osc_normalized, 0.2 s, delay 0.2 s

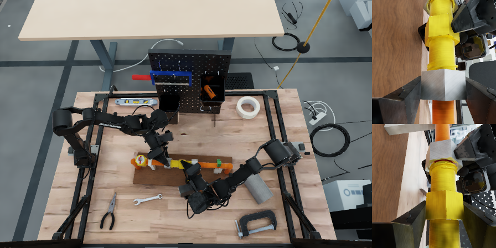R -50 6 112, 79 60 -12, 15 -1 99, 37. L -42 72 113, -72 -53 -44, -54 4 84, 42. Camera -314 -31 1029, 45 2 -89, 0 -100 -3

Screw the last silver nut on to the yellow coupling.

[0.000, 0.000, 0.000, 0.000, 0.000, 0.000, 0.51, 0.000, -0.006, 0.004, -0.003, -0.003, -0.001, 0.28]
